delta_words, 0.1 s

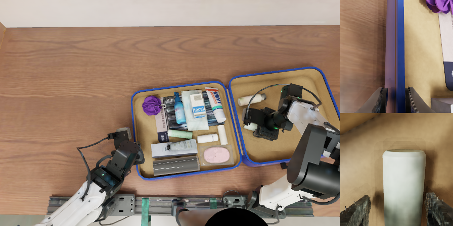R 315 885 255, -20 98 5, 31 2 95, 51. L -142 870 189, 16 75 64, 94 -31 12, 15. Camera 914, -2 94 34, 100 2 0

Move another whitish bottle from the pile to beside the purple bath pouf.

R right 3 down 2 away 1 tipright 1 L right 0 tipaway 0 close 7
